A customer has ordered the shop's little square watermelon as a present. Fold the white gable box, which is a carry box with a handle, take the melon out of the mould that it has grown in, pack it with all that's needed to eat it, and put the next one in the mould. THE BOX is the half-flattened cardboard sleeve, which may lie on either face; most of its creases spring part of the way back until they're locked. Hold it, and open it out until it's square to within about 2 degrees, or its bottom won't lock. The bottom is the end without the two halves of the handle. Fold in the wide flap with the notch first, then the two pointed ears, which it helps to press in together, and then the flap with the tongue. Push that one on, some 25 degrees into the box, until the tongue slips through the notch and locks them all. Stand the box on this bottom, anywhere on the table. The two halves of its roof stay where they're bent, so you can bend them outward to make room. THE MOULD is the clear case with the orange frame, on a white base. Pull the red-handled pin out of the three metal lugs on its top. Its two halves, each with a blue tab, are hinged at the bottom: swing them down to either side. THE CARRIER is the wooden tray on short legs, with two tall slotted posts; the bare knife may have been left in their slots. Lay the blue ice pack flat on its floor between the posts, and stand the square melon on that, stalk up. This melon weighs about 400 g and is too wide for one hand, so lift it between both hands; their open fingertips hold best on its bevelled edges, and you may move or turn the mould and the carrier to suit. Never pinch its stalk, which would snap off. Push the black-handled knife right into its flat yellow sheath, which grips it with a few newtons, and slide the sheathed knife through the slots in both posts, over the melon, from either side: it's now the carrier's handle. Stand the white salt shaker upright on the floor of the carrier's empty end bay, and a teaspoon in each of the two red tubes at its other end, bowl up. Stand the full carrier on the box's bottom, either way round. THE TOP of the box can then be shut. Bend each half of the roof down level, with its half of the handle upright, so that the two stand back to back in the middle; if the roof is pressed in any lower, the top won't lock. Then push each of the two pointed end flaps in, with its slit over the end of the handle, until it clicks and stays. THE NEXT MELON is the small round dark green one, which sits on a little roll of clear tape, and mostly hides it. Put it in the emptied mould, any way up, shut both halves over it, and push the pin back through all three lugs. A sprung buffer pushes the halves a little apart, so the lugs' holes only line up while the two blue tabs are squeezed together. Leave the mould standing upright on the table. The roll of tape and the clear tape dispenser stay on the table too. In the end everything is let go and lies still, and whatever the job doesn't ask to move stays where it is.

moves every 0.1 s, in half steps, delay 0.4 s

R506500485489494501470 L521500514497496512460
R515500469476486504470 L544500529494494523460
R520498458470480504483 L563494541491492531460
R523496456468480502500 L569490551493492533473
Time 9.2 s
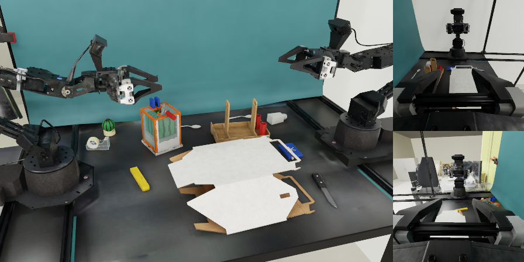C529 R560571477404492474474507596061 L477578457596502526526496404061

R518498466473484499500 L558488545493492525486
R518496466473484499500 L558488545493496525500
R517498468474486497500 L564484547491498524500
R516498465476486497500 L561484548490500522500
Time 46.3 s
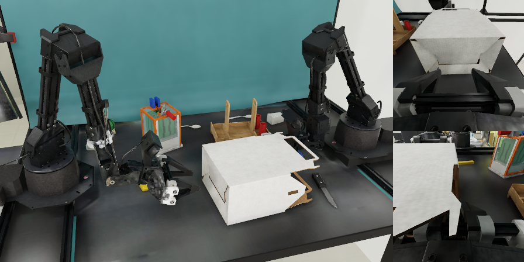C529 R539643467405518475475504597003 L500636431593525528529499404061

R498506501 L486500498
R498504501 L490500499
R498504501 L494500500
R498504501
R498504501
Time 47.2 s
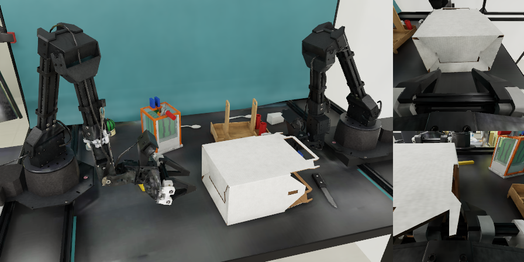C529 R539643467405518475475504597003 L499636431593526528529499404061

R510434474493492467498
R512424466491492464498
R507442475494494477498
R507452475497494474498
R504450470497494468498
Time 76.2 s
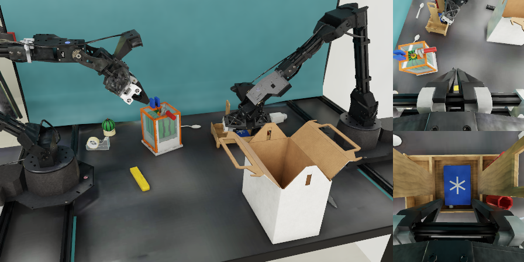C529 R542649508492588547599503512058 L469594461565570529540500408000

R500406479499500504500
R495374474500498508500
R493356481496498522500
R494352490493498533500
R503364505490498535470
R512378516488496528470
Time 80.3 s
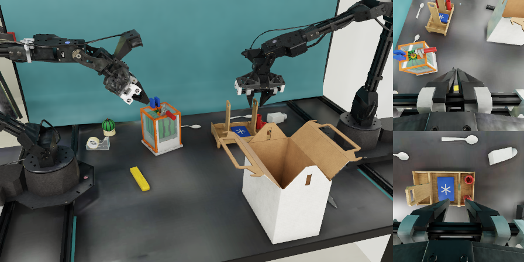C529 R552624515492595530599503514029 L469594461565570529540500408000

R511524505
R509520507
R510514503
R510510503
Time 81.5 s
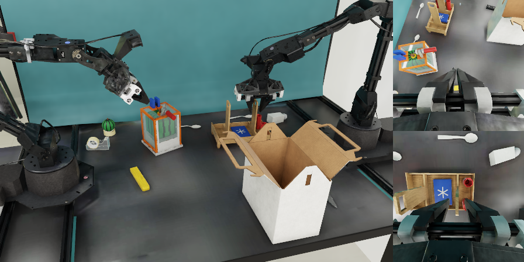C529 R552629517494595530599502514029 L469594461565570529540500408000

hold
R500498500500500500470
R500498500500500500470
R500500500500500500485
hold
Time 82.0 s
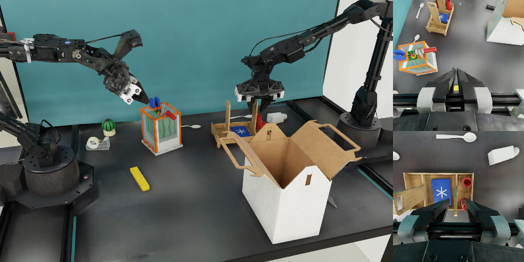C529 R553629517495595530599501514029 L469594461565570529540500408000

hold
hold
R495486496500496500496
R493472496500492500495
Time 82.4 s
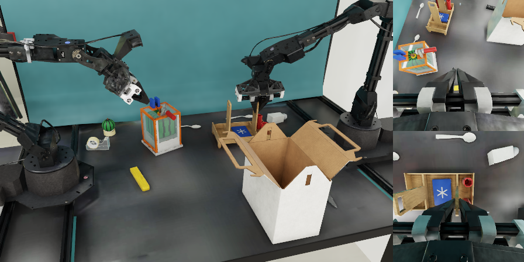C529 R553629517495595530599501513005 L469594461565570529540500408000

R483474487499480502495
R472480480501472504495
R464486471501468504495
R462488466501464504495
R461488468501464504495
R461490468499464504495
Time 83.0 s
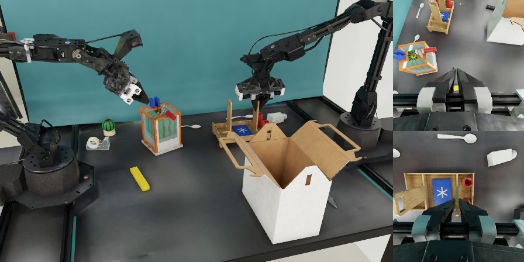C529 R552627516494595530598499521005 L469594461565570529540500408000

R463494469499464504495
R462494466499464504495
R462496466499464502495
R462496464499464502495
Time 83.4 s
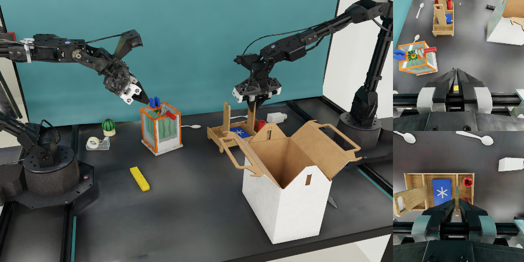C529 R547626512488595528591500541005 L469594461565570529540500408000

R462496466499464504495
R462496466499464504495
R462494466499464502495
R462494464501464502495
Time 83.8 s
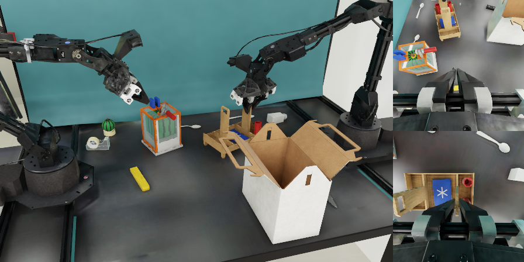C529 R542626508482595524581500559005 L469594461565570529540500408000

R462494464499464504495
R462494464499466504495
R460492466499466504495
R460494464499464504495
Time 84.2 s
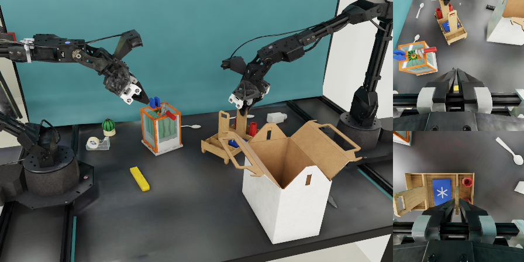C529 R537626504478595520567500575005 L469594461565570529540500408000

R460492464499464504495
R463494463499466504495
R463494463499466504495
R463492461497464503495
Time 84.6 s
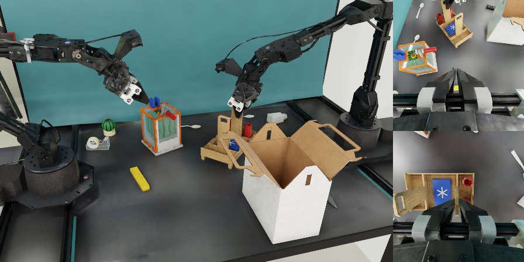C529 R532626499474596514550500587005 L469594461565570529540500408000

R463492463497466503495
R460492464496466505495
R461490462498466506495
R461492460498466506495
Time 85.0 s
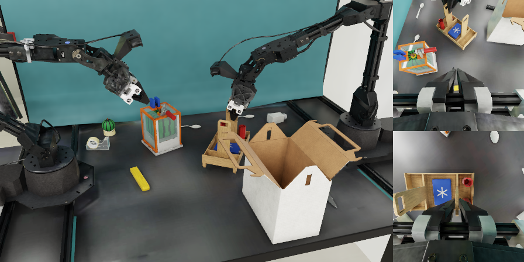C529 R527626494472596508530500595005 L469594461565570529540500408000

R461492460496466505495
R463490463497466503495
R463490463497466503495
R465490463497468503495
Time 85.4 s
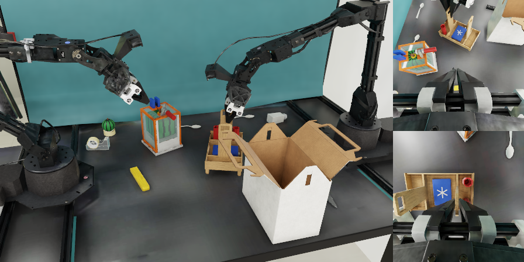C529 R522626490471596502510501599005 L469594461565570529540500408000

R473490470496478505495
R477490471496480505495
R477490473499480504495
R475490472499482504495
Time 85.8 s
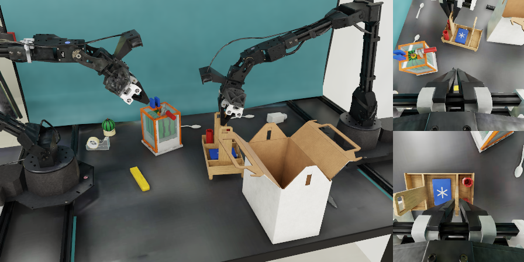C529 R517626485472596495490502599005 L469594461565570529540500408000

R481490478497488503495
R486488482496492505495
R490496485497496503495
R489502489
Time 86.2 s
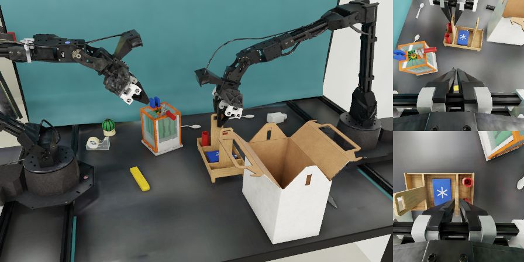C529 R514626483472596492479502598005 L469594461565570529540500408000

R491506489
R489506487
R493504488
R496502486
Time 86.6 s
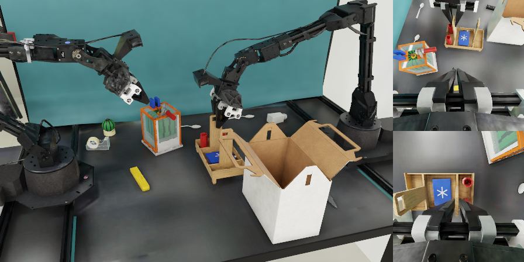C529 R514627482472596491477502597005 L469594461565570529540500408000

R497500489
R497498487
R497500487
R497498487
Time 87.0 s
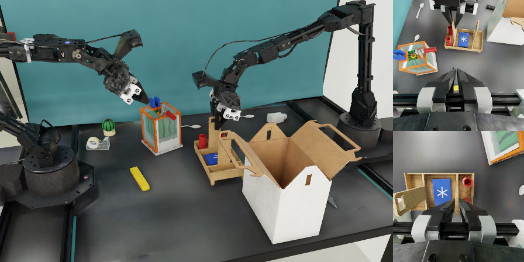C529 R513628482471595491477502597005 L469594461565570529540500408000

R496498491
R500498494
R499500498
hold
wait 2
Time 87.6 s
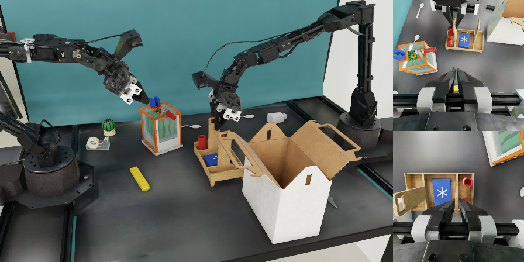C529 R513628480471595490477503597005 L469594461565570529540500408000

hold
R500498500499500502525
R500500500500500500525
R510478503500500500518
R517456505
R539432515
R558420524499502502500
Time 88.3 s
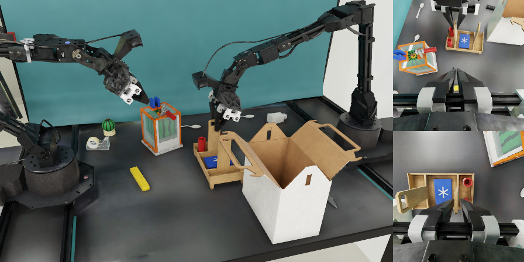C529 R512628480470595490476503597026 L469594461565570529540500408000

R570444540499508502500
R572474555499512502500
R569492559499512502500
R539496569498514506500
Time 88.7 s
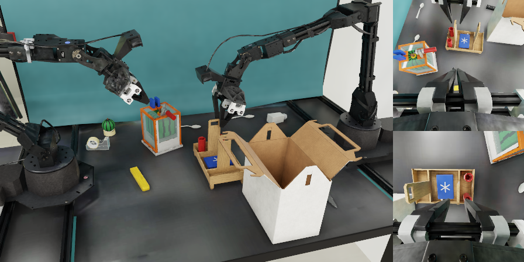C529 R518619481472595490475503597028 L469594461565570529540500408000

R510496582500518508500
R495498584499518510500
R481496582499518510500
R471496579501516513500
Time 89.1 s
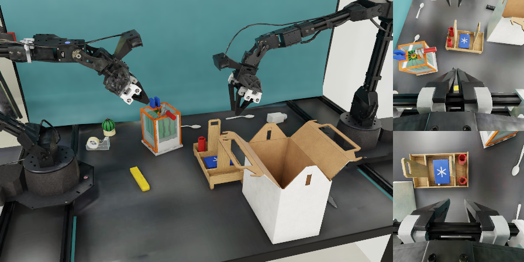C529 R529616489470595491481503598028 L469594461565570529540500408000

R463498579501516513500
R455504579501514511500
R451512580502512509500
R450516575500512508500
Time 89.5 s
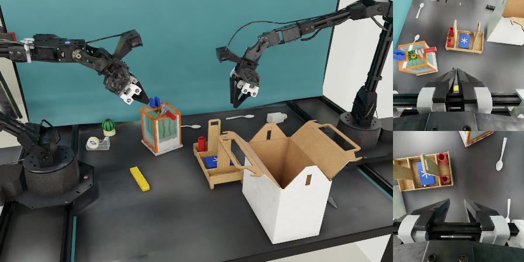C529 R527616503463593494490503599028 L469594461565570529540500408000

R448528568501512504500
R447538562499510502500
R447542556500506500500
R447546549498506499500
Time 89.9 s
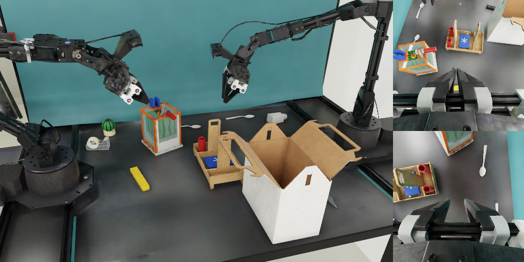C529 R519618515458591497496502600028 L469594461565570529540500408000

R448552544499506498500
R449554540
R453552535501504498500
R457544536
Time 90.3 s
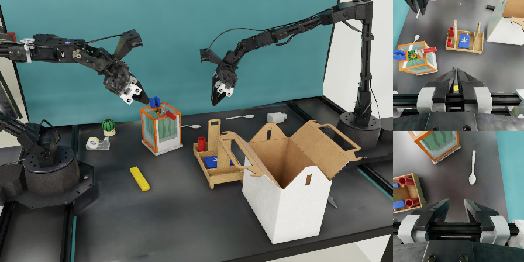C529 R510626524458591498500502600028 L469594461565570529540500408000

R464536533
R470526531
R476520526500502500500
R484508520
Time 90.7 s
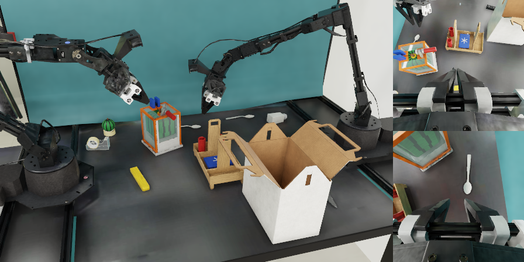C529 R502637528461592498501503600028 L469594461565570529540500408000

R486504519
R487502517
R489504518
R488504520
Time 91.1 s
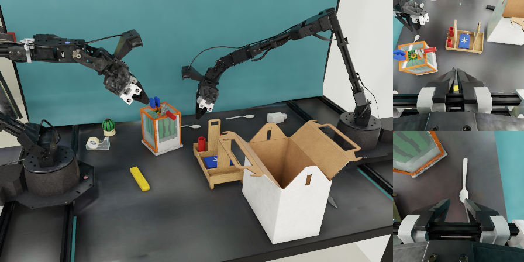C529 R498642530461592498501503600028 L469594461565570529540500408000

R488504520
R488504520
R489498518
R493494517
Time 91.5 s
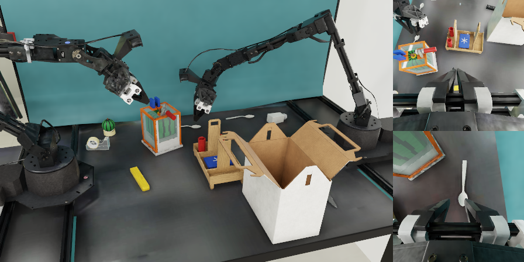C529 R497644531462592497501503600028 L469594461565570529540500408000

R496492515
R496490513
R496490513
R496490513
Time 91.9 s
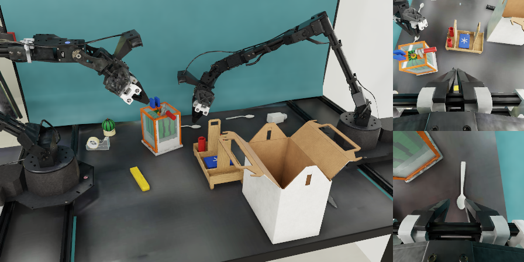C529 R495646532462592497501503600028 L469594461565570529540500408000

R497492512
R500496508
R499496502
hold
hold
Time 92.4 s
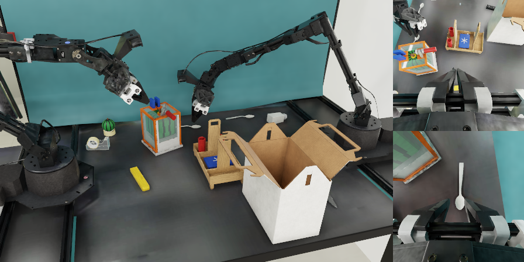C529 R495646533461592498502503600028 L469594461565570529540500408000

hold
R491512502
R485528502
R487528501
R490528499
R488526497
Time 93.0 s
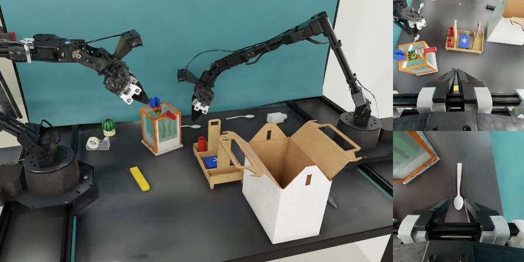C529 R495645534461592498502503600028 L469594461565570529540500408000

R490526499
R490520497
R493520496
R493520494
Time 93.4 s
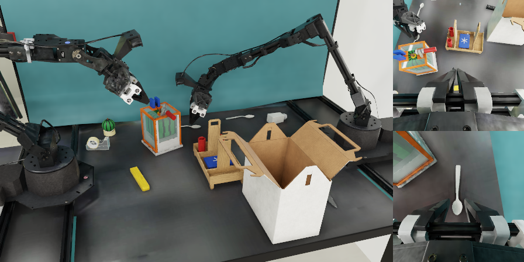C529 R493650534460592498503503600028 L469594461565570529540500408000

R493520494
R493520496
R493514494
R495510495
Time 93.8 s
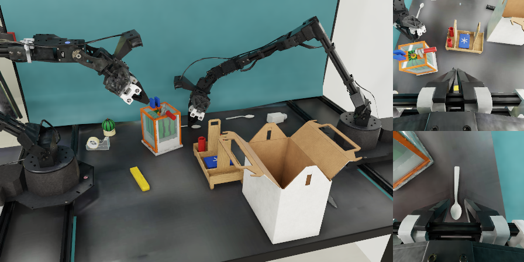C529 R492653535460592499503503600028 L469594461565570529540500408000

R498508493
R498506493
R500506492
R500508492
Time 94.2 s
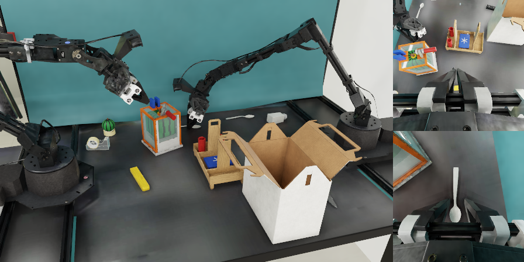C529 R490655535460592499503503600028 L469594461565570529540500408000

R500508492
R502508494
R502506494
R502506494
R500506494
R502506494
R502506494
R502504494
R502508492
R502506492
R504506495
R502506494500500500471
R502506494500500500471
R504508499501500498485
R507506504499502498495
R509506507499502498495
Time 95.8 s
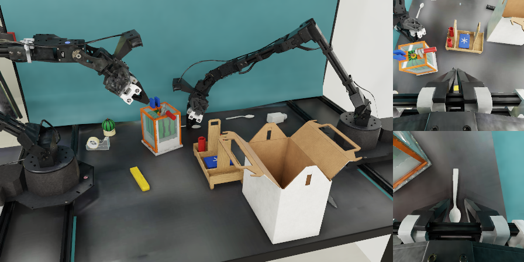C529 R490655534460591498503503600015 L469594461565570529540500408000

R508506502499500498495
R508480500499502498495
R508452500496504499495
R509424490487514503495
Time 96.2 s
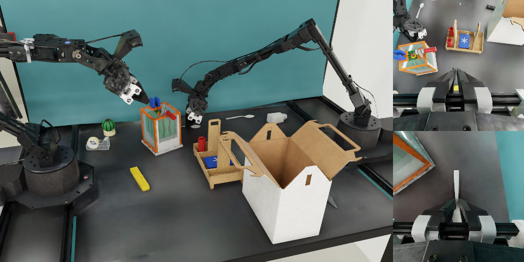C529 R489654534459591498502503600005 L469594461565570529540500408000

R503396482479526509496
R500384479473532513496
R501386475471532513496
R501392473470532512496
R503392474468532512496
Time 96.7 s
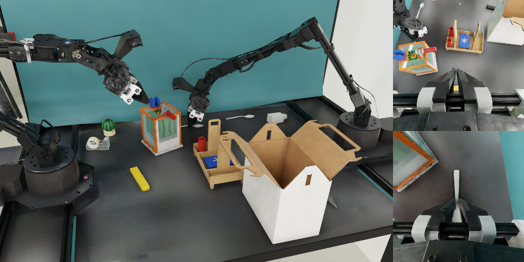C529 R492651532463593495507508599005 L469594461565570529540500408000

R506398473468532512496
R506402473466532509496
R504412472465530507496
R506420473465528505496
